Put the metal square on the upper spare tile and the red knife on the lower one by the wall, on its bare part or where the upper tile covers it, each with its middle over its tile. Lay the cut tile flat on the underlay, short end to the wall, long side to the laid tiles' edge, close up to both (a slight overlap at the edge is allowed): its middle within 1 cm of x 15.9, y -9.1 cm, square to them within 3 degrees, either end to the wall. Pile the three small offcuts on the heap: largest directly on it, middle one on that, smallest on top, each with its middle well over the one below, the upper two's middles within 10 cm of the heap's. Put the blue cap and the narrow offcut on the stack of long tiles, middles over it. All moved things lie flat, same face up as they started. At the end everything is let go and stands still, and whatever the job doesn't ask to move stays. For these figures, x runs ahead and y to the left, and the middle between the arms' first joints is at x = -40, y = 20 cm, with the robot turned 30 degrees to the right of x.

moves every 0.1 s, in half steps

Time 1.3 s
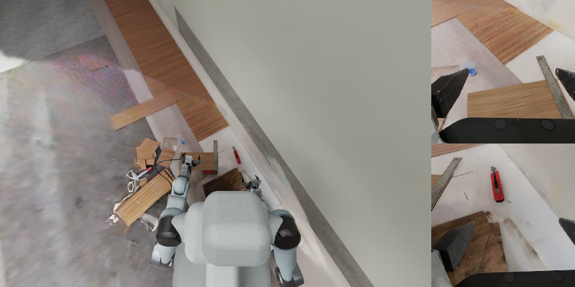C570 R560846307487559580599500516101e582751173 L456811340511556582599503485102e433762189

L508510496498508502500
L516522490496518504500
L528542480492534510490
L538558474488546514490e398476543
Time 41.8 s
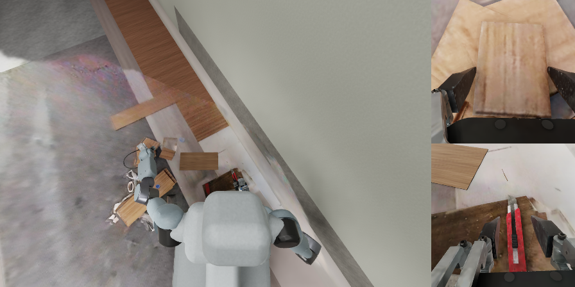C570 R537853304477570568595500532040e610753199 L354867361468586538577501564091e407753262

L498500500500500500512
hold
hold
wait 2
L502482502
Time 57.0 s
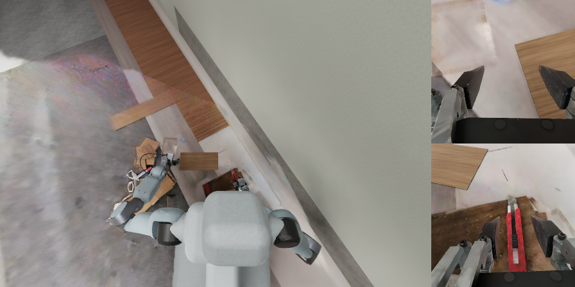C570 R537853304477570568595500532040e610753199 L419859344518579559595501470068e387741233

L634502459506556500500
L630498467508554498492
L628498467508554498492
L630500467508554498489e518520518
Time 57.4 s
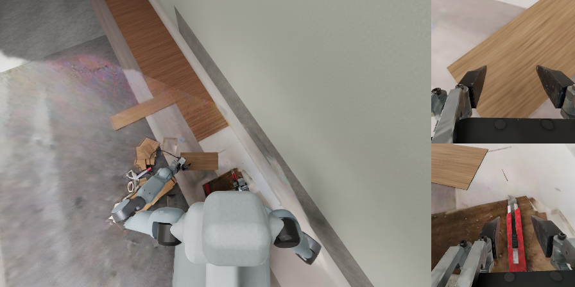C570 R537853304477570568595500532040e610753199 L446859337541576551575504434061e388742236

L634500469508554498493e524526522
L632500471508552498490
L628498471510554498493
L630500471510554496490
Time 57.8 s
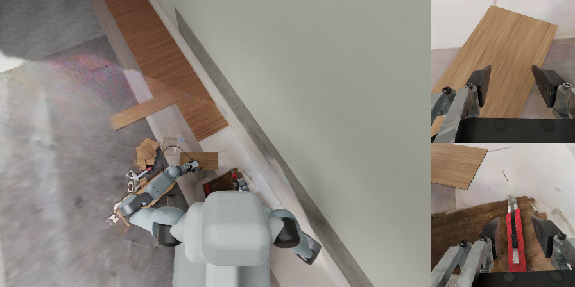C570 R537853304477570568595500532040e610753199 L473859330560572535543508410050e393747243

L628500471508554498493
L614512475508548500491
L600520481508544498494
L556544487502524500500
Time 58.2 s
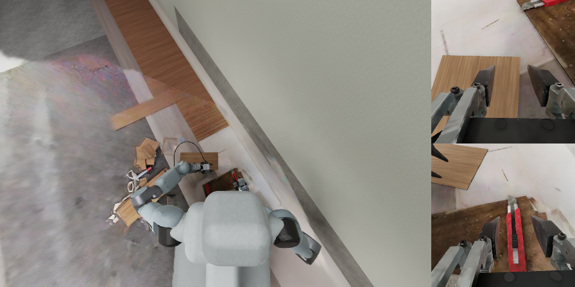C570 R537853304477570568595500532040e610753199 L495861324570570517511513401041e402753253

L516560500
L494554498
L494536498
L498514502
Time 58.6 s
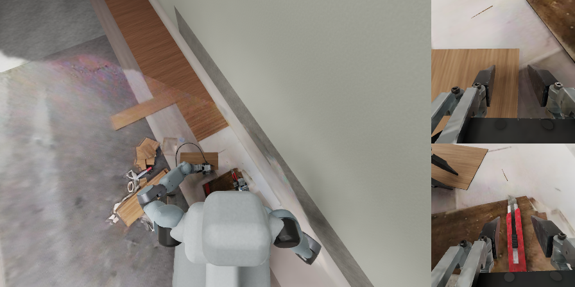C570 R537853304477570568595500532040e610753199 L496870324569570516510513401041e408756255

L502504502
L504500502
L504500502
L506500502
L506498500
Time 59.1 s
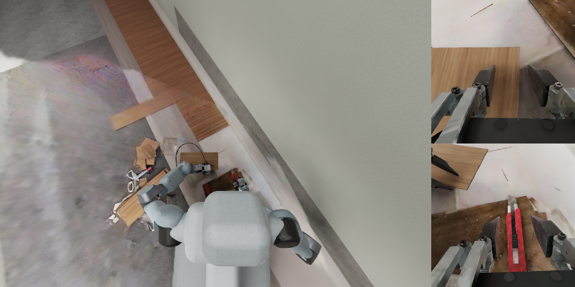C570 R537853304477570568595500532040e610753199 L496870324569570516510513401041e408756255

hold
hold
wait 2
L500504500
L500506500
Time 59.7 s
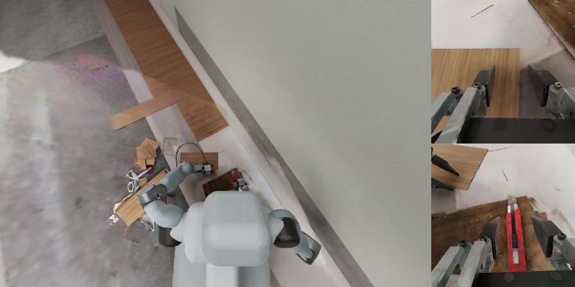C570 R537853304477570568595500532040e610753199 L496871324569570516510513401041e408756255

L500506500
L502504500
L502504500
L502504500
